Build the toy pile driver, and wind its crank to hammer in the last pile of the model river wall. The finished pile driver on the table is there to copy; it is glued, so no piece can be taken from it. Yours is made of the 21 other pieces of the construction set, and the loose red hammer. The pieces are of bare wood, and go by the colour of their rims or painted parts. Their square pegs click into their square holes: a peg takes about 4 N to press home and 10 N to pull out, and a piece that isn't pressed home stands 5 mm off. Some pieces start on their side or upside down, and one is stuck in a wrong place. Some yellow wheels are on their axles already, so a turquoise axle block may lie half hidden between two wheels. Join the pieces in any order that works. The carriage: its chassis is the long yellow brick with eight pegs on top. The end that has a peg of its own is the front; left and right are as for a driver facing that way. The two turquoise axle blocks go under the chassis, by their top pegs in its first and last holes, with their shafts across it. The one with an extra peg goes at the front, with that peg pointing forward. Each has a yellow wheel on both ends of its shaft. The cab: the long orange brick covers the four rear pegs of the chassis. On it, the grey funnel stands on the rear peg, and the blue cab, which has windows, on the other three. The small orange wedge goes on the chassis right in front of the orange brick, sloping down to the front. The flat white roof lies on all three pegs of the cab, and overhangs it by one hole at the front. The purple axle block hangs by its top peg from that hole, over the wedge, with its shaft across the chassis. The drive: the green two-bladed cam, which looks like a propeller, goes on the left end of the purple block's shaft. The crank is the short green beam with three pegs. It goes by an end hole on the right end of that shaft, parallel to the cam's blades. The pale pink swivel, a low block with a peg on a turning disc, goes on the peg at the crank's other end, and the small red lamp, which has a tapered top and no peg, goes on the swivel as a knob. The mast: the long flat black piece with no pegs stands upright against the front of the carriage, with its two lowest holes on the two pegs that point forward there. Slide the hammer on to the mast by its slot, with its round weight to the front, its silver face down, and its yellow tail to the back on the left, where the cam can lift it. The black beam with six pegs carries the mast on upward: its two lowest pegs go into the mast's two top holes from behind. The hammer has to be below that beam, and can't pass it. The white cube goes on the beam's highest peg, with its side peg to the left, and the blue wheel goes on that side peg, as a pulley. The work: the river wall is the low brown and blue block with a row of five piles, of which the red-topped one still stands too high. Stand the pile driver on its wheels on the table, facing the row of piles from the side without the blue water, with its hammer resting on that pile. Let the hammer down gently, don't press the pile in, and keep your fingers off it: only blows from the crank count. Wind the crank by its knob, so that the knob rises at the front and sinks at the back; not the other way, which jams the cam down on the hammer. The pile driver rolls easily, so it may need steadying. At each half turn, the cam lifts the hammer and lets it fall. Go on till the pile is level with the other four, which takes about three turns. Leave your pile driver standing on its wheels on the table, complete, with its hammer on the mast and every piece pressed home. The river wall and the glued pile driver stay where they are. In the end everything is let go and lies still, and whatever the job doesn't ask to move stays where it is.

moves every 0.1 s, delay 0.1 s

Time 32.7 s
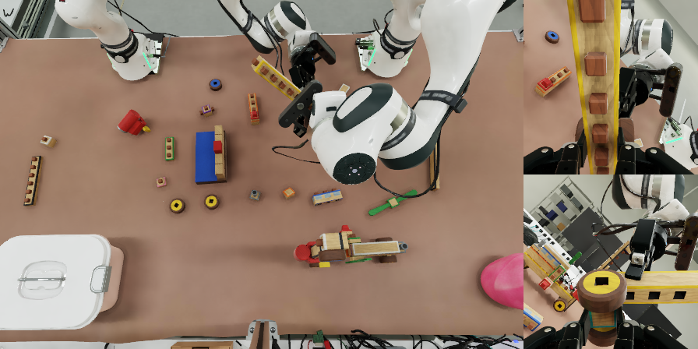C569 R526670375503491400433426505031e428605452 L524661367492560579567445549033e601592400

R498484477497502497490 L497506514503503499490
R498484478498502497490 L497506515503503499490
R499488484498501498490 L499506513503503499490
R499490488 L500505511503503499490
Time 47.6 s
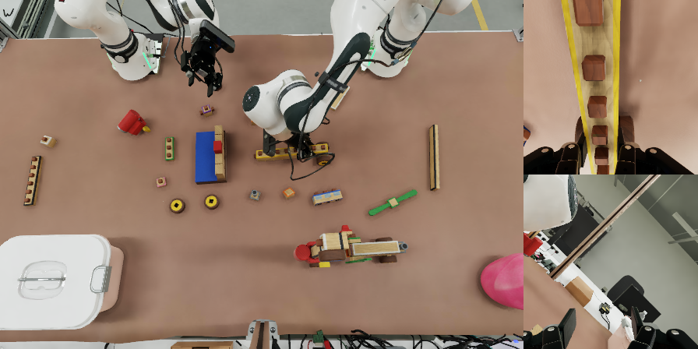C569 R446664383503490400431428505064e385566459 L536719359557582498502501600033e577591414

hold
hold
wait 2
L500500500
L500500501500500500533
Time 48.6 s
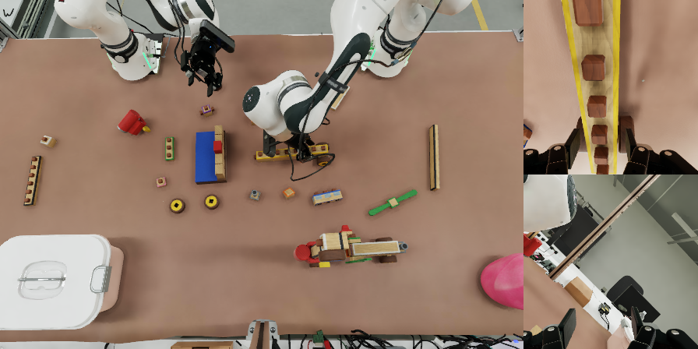C569 R446664383503490401431428505064e385566459 L536719358557582497502502600065e577591414

hold
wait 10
R497504495503500500508 L496493501
R494508489506500500508 L491486501
R491513479511500499508 L485476501
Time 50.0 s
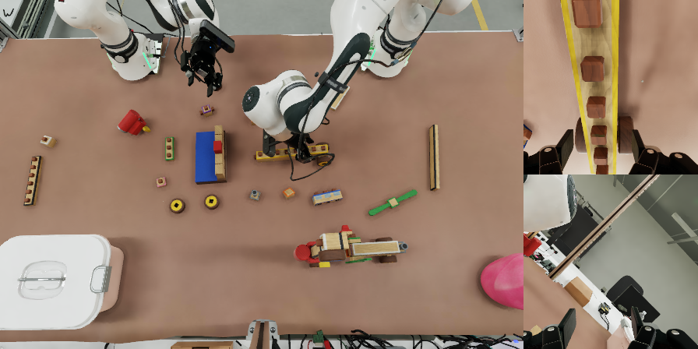C569 R445664382502490400431428505067e385566459 L536719358557582497502502600066e577591414

R488517472515500499500 L481466501
R487516465520499498500 L481465505502502503500
R485514462522499498500 L483467509504504507500
R484512462524498499500 L490472518506506510500
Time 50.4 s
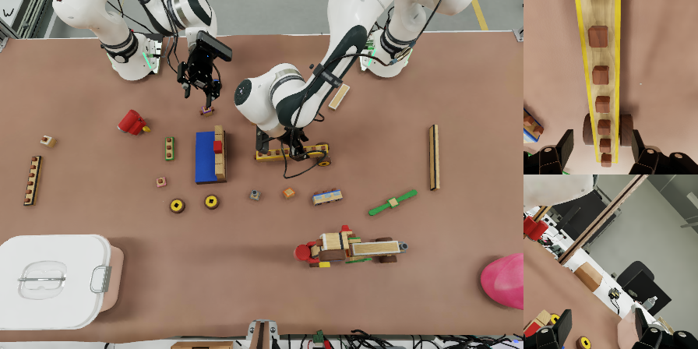C569 R442671374500505400430429496072e381565457 L529713358555583495503504600066e577591415

R484510464524498499500 L496476525508506512500
R484510466525497499500 L502481532508507513500
R485510467524497499500 L507484536508507513500
R487510467523498499500 L510486539508507513500
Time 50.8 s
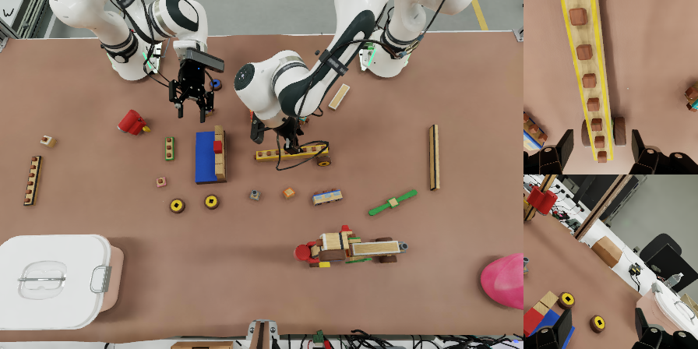C569 R436678362500533406428434477072e369562455 L525709363545589495511500599066e582585419

R489510466523498499500 L511486541507508513500
R492510465522498499500 L512487542506508512500
R493510464521498498500 L513488542506508512500
R492511464520499498500 L513489543506508512500
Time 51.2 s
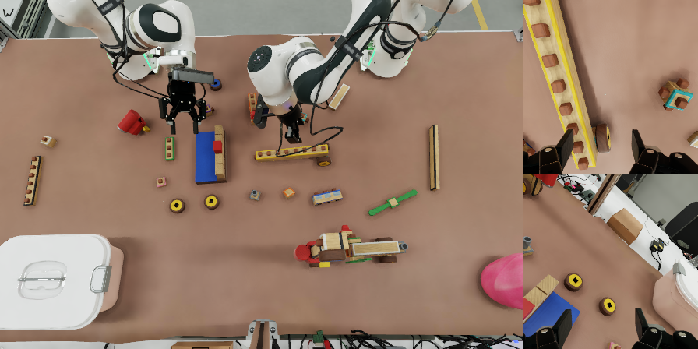C569 R431682352501554416427443463072e364562453 L525707372535594496519497598066e588577425

R492513464521499499500 L513490542505508512500
R492518462522500500500 L514490541504508513500
R493520459522500500500 L514491540504508513500
R493522456523501499500 L515492539503509513500
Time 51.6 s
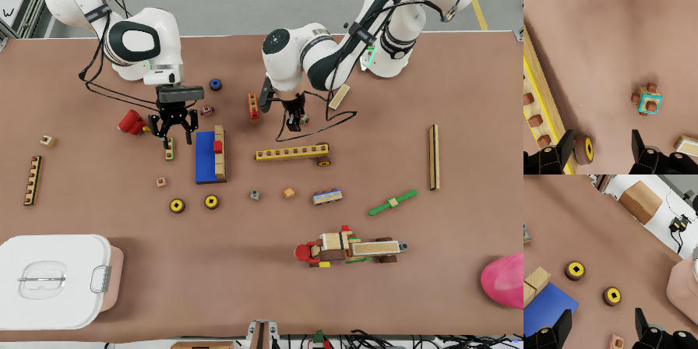C569 R426685344500571430425453453072e365563448 L525708383523597498528495596066e594572432

R494523455522500499500 L515493537503509513500
R498517463516499499500 L514493526502506510500
R499515465513499499500 L514496523501506510500
R499514468513499499500 L512500522501507512500
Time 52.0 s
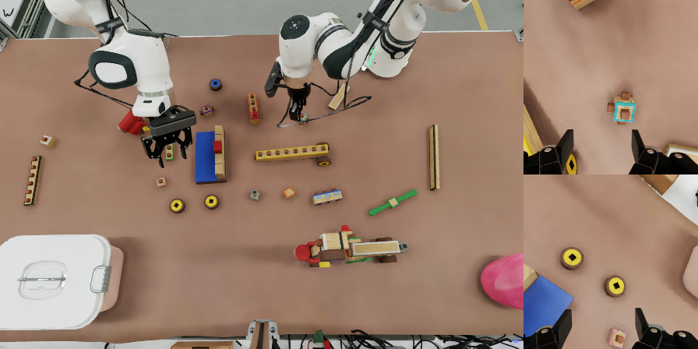C569 R422692334499584446424465446072e370565441 L526708392513599499536496593066e598568438

R499512469513499499500 L511506519501507512500
R499511469511498498500 L512511514501506511500
R498510470510499499500 L512513507500503508500
R496511471510500500500 L510514503500501505500
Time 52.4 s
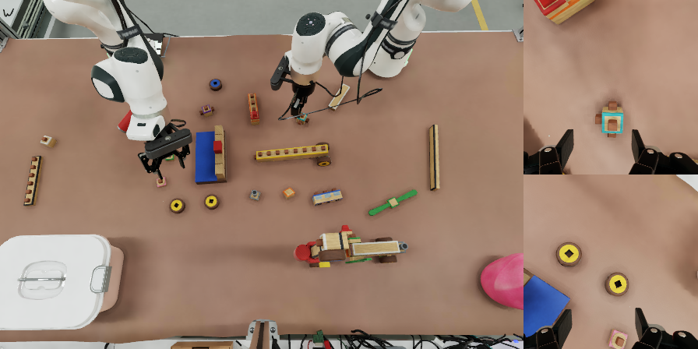C569 R420696328501591459423475442072e374568435 L527713397502600500543499590066e600566441

R497510472510500500500 L508509500
R498509472510500500500 L505505499
R498510472510500500500 L503502497
R498511472511500500500 L503501496
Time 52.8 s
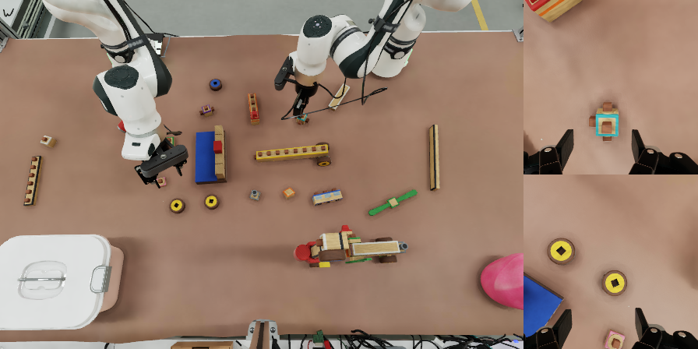C569 R417699323500595470422481441072e376571430 L528715398501600499543500590066e600566440

R499512472511500499500 L503501496
R500513472511500499500 L503501496
R500514473511500499500 L503501497
R501515475511500499500 L503501498
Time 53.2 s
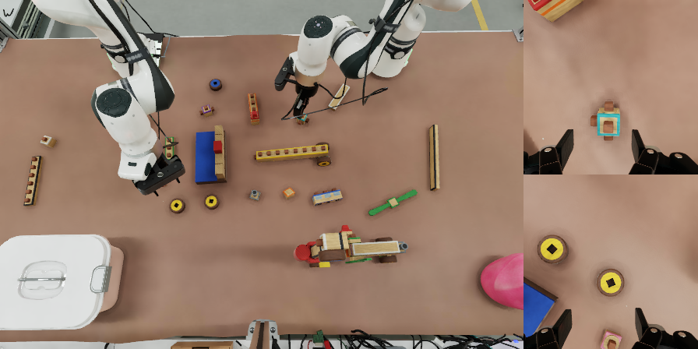C569 R415703319499598482421488440072e377575423 L528715397500600499543501590066e600566440

R502516477511500499500 L502501500
R503517478511500499500
R504518481510500499500
R505517483508499498500
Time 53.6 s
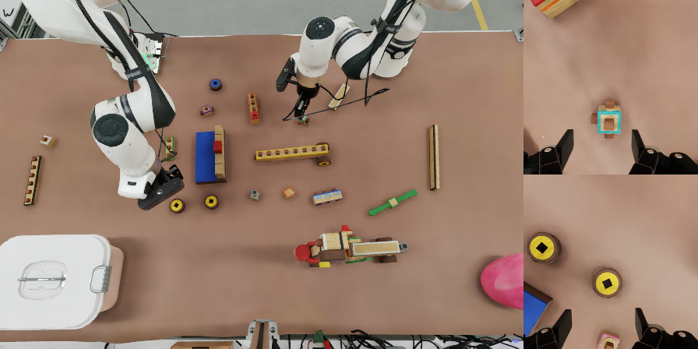C569 R414708316498600493420494440072e378579417 L529715397500600499543501590066e600566440

R505516485507499498500
R505511487504499498500
R505508488502499498500
R505506489
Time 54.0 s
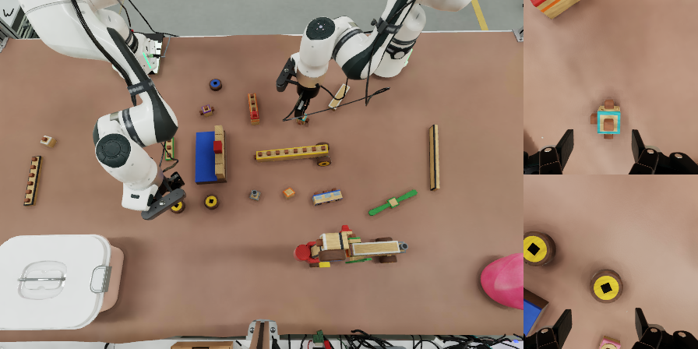C569 R414713315498600500420498441072e380584411 L529715397500600500543500590066e600566440

R504507491
R504507491
R504507491
R504505490
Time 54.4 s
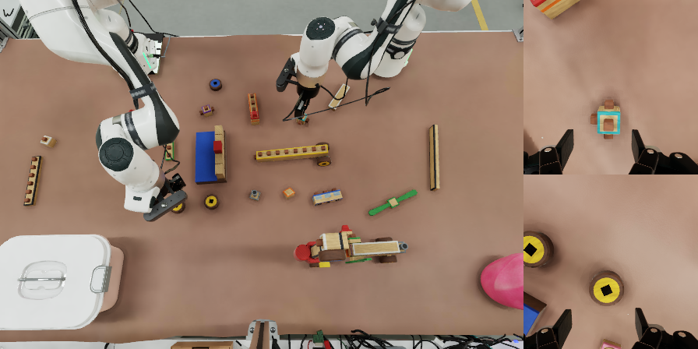C569 R414715315497600501420498441072e380585410 L529715397500600500543500590066e600566440

R504503489499499497500
R504501488499499497500
R504500488499499497500
R504500488499499497500
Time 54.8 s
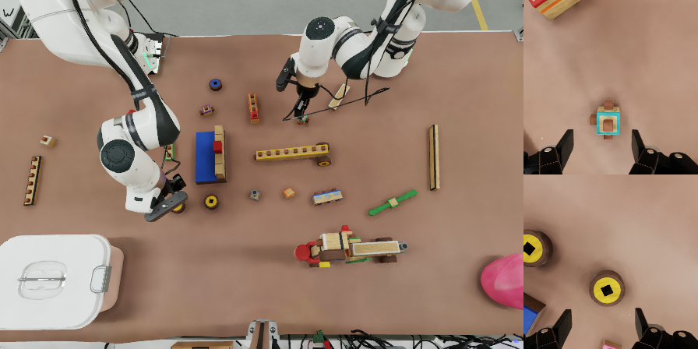C569 R414716315497600501419499441072e380586409 L529715397500600500543500590066e600566440

R504500489499499497500
R503500490
R502501493
R502501496
